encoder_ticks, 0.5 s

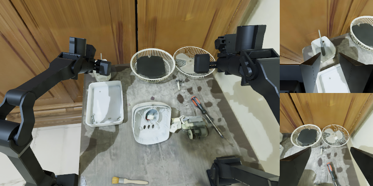R joints 0 69 74 -43 1 0, 352 -312 290, 79 -1 -61, -1 -100 1, 86. L joints -18 109 87 -20 0 2, 507 147 155, 70 -24 -67, -33 -94 -2, 38. Camera -61 -6 710, 57 -5 -82, -9 -100 0
2047,2828,2891,1558,2055,2047,86,1844,3286,3034,1821,2053,2070,38

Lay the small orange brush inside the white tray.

2047,2828,2891,1558,2055,2047,86,1775,3232,3268,1333,2053,2084,39
